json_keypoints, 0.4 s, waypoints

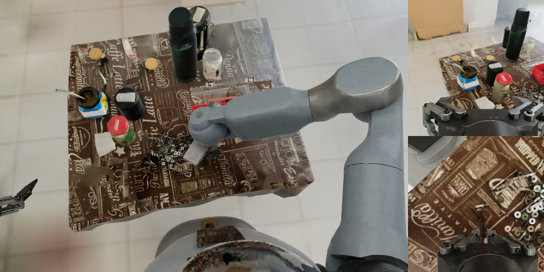R 361 -18 12, 0 0 -100, 62 79 0, 12. L 298 443 305, 74 -33 -59, -40 -92 1, 103. Camera 118 20 962, 32 -4 -95, -12 -99 0
{"right": {"points": [361.7, -17.6, 132.5, 351.7, -30.6, 12.5, 371.3, -5.7, 12.4]}, "left": {"points": [209.4, 481.9, 375.3, 273.5, 386.1, 305.5, 322.5, 499.1, 304.0]}}

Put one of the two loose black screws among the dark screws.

{"right": {"points": [362.5, -17.4, 130.4, 353.4, -29.9, 10.5, 372.0, -6.2, 10.4]}}
